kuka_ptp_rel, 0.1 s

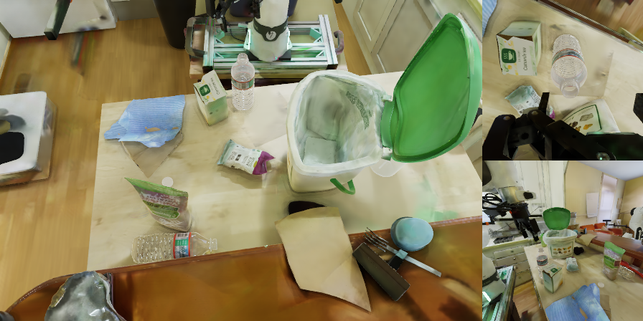R joints -1 -58 -21 -155 -9 108 -43, 286 -102 262, 18 12 -98, -50 86 1, 89. Camera 923 -102 779, -46 0 -89, 1 100 -1

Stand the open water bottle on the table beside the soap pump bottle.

PTP_REL {A1 -0.24, A2 0.11, A3 0.07, A4 -0.59, A5 0.06, A6 0.88, A7 1.04}
